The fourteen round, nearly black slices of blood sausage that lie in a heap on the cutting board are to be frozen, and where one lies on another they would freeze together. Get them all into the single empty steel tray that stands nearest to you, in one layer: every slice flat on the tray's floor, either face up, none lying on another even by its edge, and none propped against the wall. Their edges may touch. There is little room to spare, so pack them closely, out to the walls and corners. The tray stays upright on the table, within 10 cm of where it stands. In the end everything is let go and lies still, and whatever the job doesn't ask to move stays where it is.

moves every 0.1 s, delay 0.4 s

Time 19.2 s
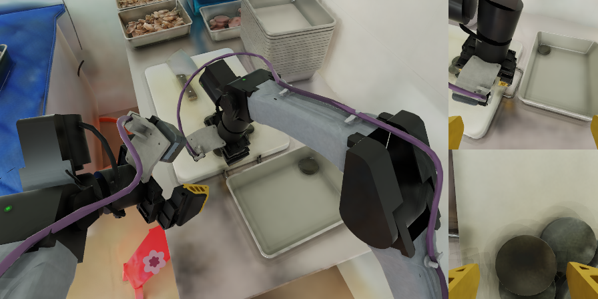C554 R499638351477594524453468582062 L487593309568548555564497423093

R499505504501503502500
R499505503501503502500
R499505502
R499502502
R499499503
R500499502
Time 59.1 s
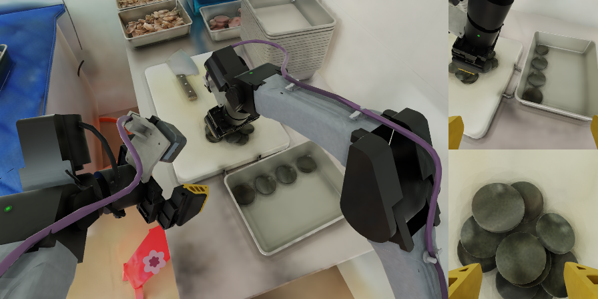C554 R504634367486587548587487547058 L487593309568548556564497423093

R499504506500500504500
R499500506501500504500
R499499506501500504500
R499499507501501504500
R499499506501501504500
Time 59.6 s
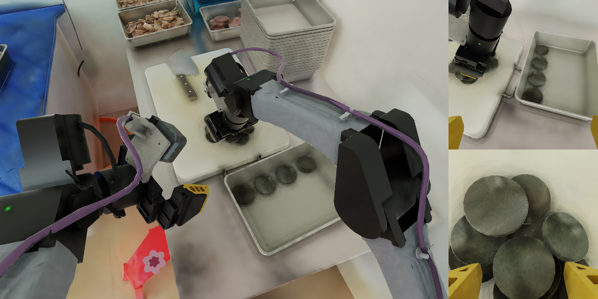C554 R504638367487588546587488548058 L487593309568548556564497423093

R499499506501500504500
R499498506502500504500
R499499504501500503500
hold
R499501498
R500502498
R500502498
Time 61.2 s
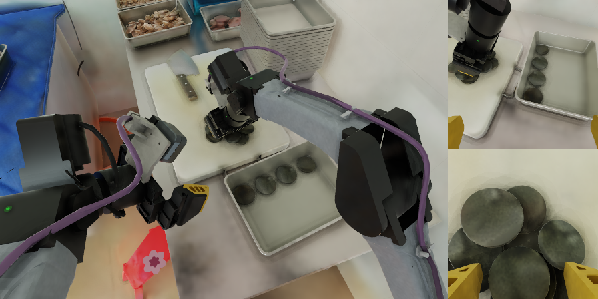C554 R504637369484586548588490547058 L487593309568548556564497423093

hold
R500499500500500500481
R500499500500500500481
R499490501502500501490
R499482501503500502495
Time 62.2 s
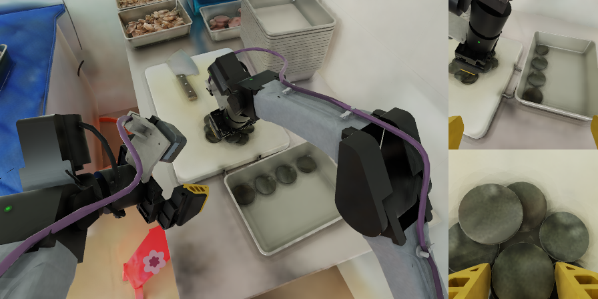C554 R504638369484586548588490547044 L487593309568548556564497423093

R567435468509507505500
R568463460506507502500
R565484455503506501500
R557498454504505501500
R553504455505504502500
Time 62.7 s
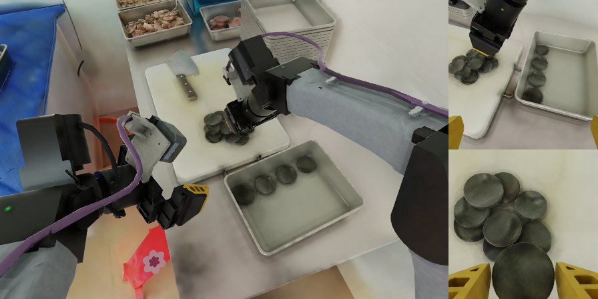C554 R520619359484584552591491541044 L487593309568548556564497423093

R540506467510502503500
R528507479514501504500
R514505494516499505500
R507502502517498505500
R502492510517497505500
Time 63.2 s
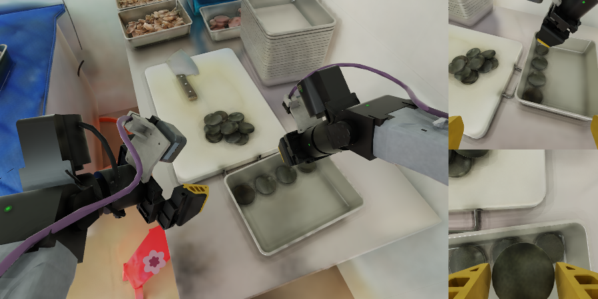C554 R547626335492587549595492531044 L487593309568548556564497423093

R499485512516497504500
R497478514514497503500
R497477514512498503500
R498479511510498502500
R499481508508498501500
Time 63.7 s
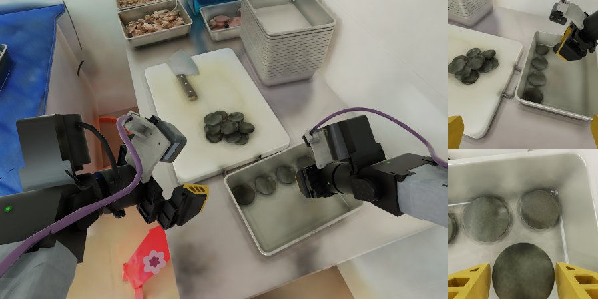C554 R553636329490583554595492530044 L487593309568548556564497423093

R499482507507498501500
R499482506507498501500
R499484506506499501500
R499490504504499500500
R500497502
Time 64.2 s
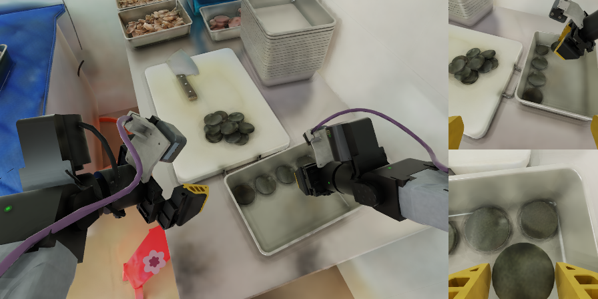C554 R552634331488580558595492530044 L487593309568548556564497423093

hold
hold
R500506501501497503500
R500513501502494506500
R499522500502491507500
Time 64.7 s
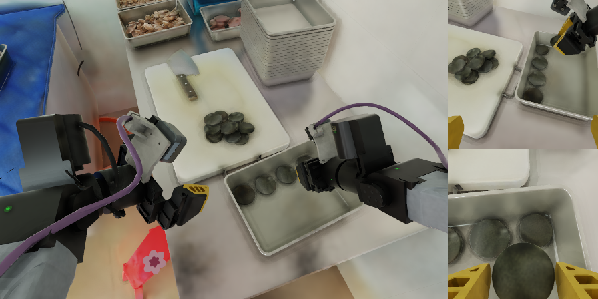C554 R552630332487577562595491531044 L487593309568548556564497423093

R496527499502489508500
R492526501501491506500
R492528502498493504500
R492524502497495502500
R494522501497497501500
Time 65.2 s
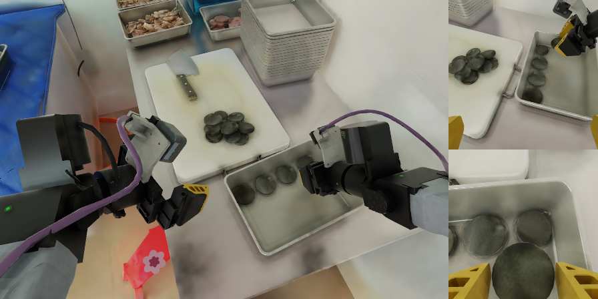C554 R554635332480575563593495535044 L487593309568548556564497423093

R496520499496498500500
R497519498496498500500
R498517497496499500500
R498515497496499500500
R498513496496499500500
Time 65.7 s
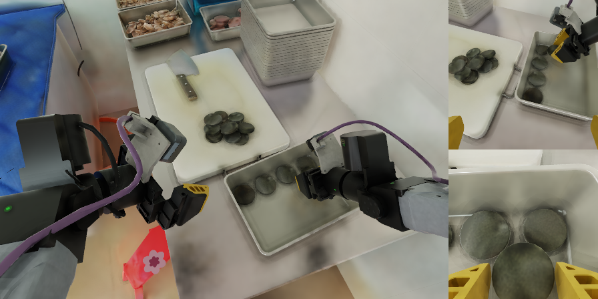C554 R552641333475574562592498540044 L487593309568548556564497423093

R498513495496499500500
R498513495496499500500
R499513495496499500500
R499512495496499500500
R499508496
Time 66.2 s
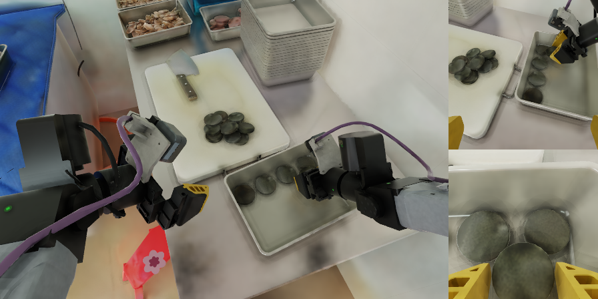C554 R552642334474574562591498540044 L487593309568548556564497423093

R499504498
hold
hold
hold
hold
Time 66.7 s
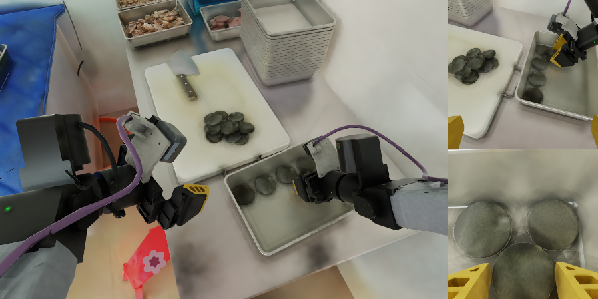C554 R551645333474576559591499541044 L487593309568548556564497423093

hold
R499499501
R499497503502500501500
R499496504
R498495505
R498497503
R499497503
R499497503502500501514
R499497503
R497491502503500501500
R496486501503499501491
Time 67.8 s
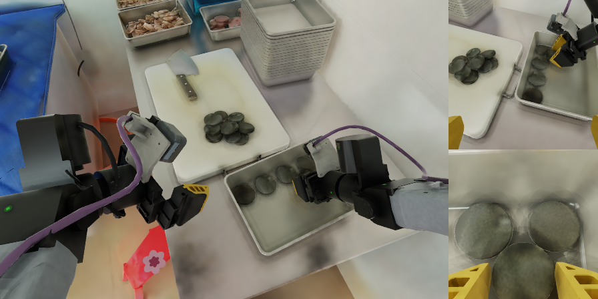C554 R551645333473576560591500541044 L487593309568548556564497423093

R494472500506499502491
R491458500510498503495
R480444512510496504514
R471441523508495504514
R459446540503494503508
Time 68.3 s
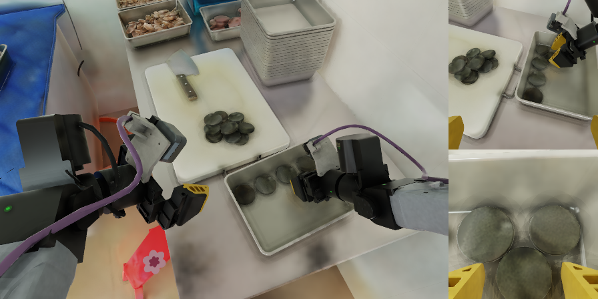C554 R551644334472574561591500542049 L487593309568548556564497423093

R451451550500494503500
R446470550494493502500
R446485544490494501500
R446495538488494501500
R445499534488495501500
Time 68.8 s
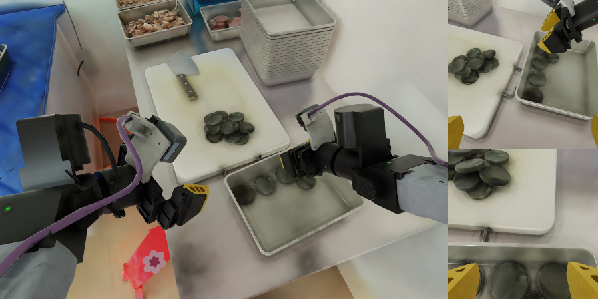C554 R538621347464562569587497548062 L487593309568548556564497423093

R445504529488495501500
R445509525487495500500
R450514517487496500500
R455518512487496499500
R466522503488497499500
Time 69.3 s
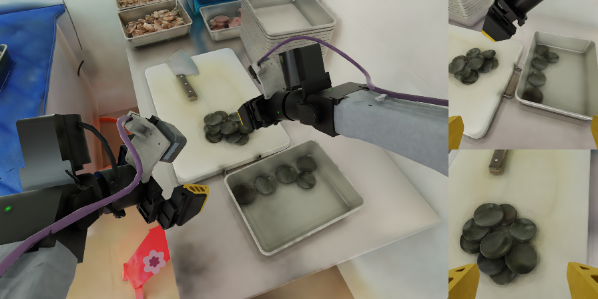C554 R515616369456565562582502557062 L487593309568548556564497423093

R472523500489498498500
R485523494489499498500
R492519494491500498500
R498512493493501499500
R498504495495501499500
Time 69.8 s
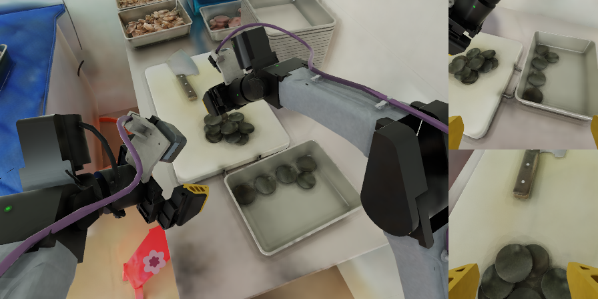C554 R496624377452571552578507562062 L487593309568548556564497423093

R498501496496501500500
R498500496496501500500
R498500496496501500500
R498501496497501500500
R498501497
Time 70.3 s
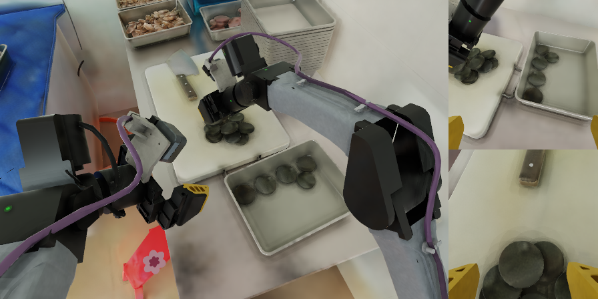C554 R495627376453574549578508562062 L487593309568548556564497423093

R498502497
R498501498
hold
hold
hold
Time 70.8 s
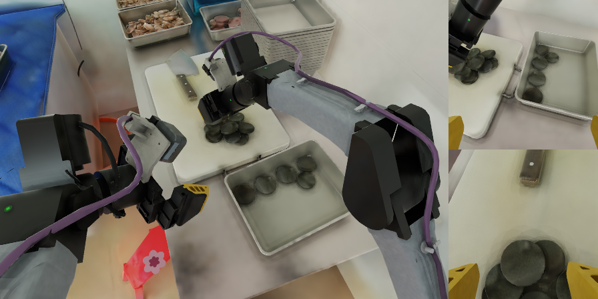C554 R495628376453575547578510561062 L487593309568548556564497423093

hold
R498504503
R496509504502500499500
R495516505503500498500
R493520506503500497500
R495519507504501497500
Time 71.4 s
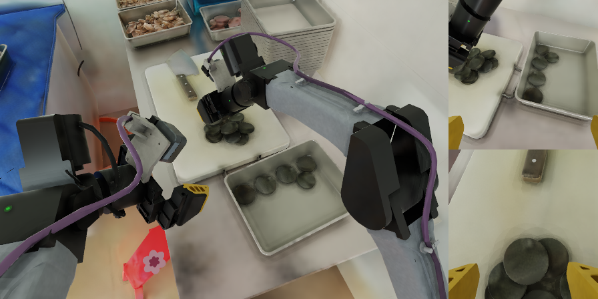C554 R494628375454575547578510561062 L487593309568548556564497423093

R498518508504501497500
R500511509504501498500
R502508510504502498500
R502506509504502498500
R503505508504501498500
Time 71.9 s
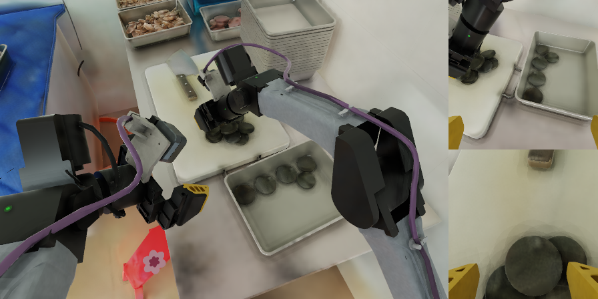C554 R492636374455578543578511562062 L487593309568548556564497423093

R503505507504501498500
R503505507503501498500
R503505507503501498500
R503505506503501498500
R503505506503501498500
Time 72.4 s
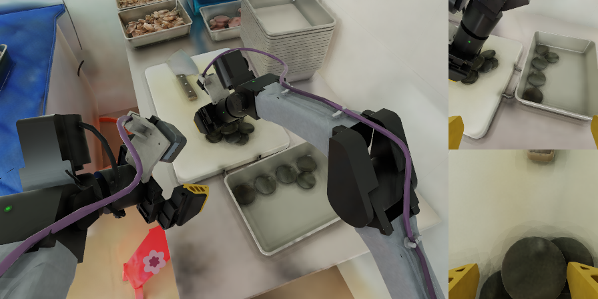C554 R492638375455578544578510562063 L487593309568548556564497423093

R504505506503501498500
R503505505503501498500
R503504503
R503504501
R502502500
R502502499
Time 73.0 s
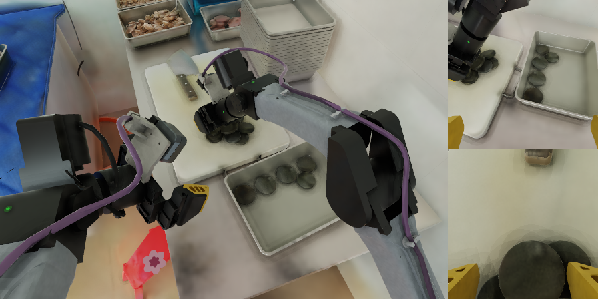C554 R492638376456577546578509562063 L487593309568548556564497423093

R501500499
hold
R501498500
R501498499
R501498499
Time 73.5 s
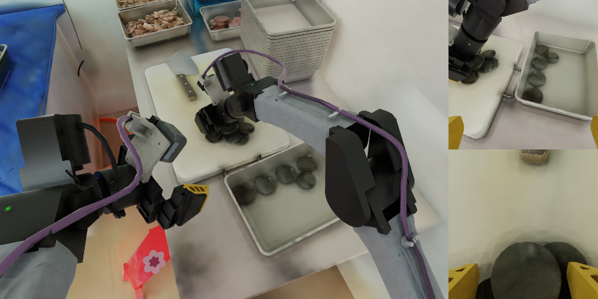C554 R492640377457577547579507562063 L487593309568548556564497423093

R501498499
R501498499
R501498499
R501498499
R501498499
R501498499
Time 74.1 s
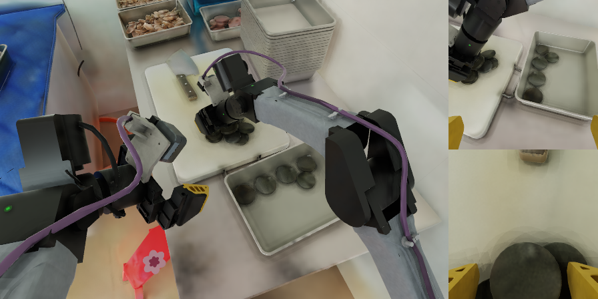C554 R492640377457577547578507562063 L487593309568548556564497423093

R501498499
R500498498
R500498498
R500498499499500500481
R501498499499500500481
R500490499500500501490
R499483500502500502494
R498463500505500504494
R498445501507500505494
R503426487508501505504
R508411474509501506500
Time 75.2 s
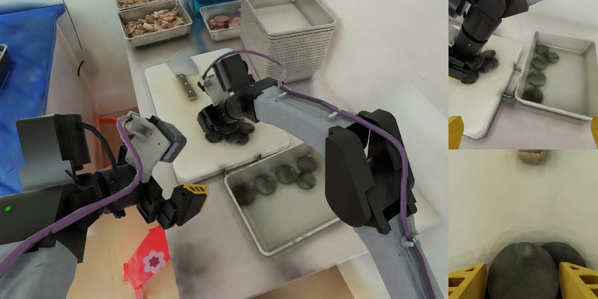C554 R493640377457577547579506561050 L487593309568548556564497423093

R518419452507502503500
R521432440505503501500
R525458433502504499500
R528478433500504497500
R534495435499505496500
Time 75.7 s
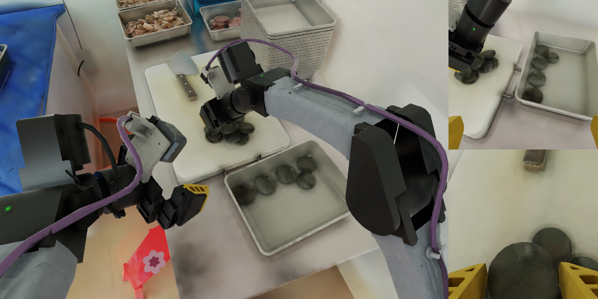C554 R497623368457576549579505561050 L487593309568548556564497423093

R536501439500506497500
R535506443502506498500
R533509449505505500500
R522511466509504504500
R513512480512504507500
